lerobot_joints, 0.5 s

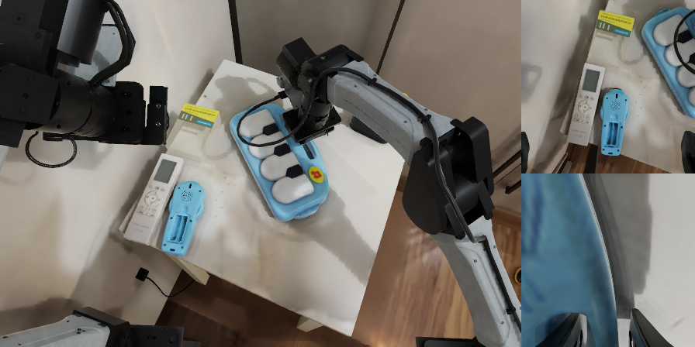R joints 34 148 133 -68 1 6, 433 -15 18, 10 6 -99, 47 -88 0, 31. L joints -17 78 98 -83 -7 -14, 277 248 307, 47 -1 -88, -2 -100 1, 98. Camera 14 52 709, 43 4 -90, 4 -100 -2
{"right_j1.pos": 34.5, "right_j2.pos": 147.5, "right_j3.pos": 132.9, "right_j4.pos": -68.4, "right_j5.pos": 0.7, "right_j6.pos": 6.1, "right_grip.pos": 31, "left_j1.pos": -16.6, "left_j2.pos": 78.0, "left_j3.pos": 98.4, "left_j4.pos": -83.4, "left_j5.pos": -6.7, "left_j6.pos": -14.0, "left_grip.pos": 100}

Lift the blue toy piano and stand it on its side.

{"right_j1.pos": 34.4, "right_j2.pos": 147.0, "right_j3.pos": 131.9, "right_j4.pos": -67.8, "right_j5.pos": 0.5, "right_j6.pos": 6.0, "right_grip.pos": 0, "left_j1.pos": -16.6, "left_j2.pos": 78.0, "left_j3.pos": 98.4, "left_j4.pos": -83.4, "left_j5.pos": -6.7, "left_j6.pos": -14.0, "left_grip.pos": 100}
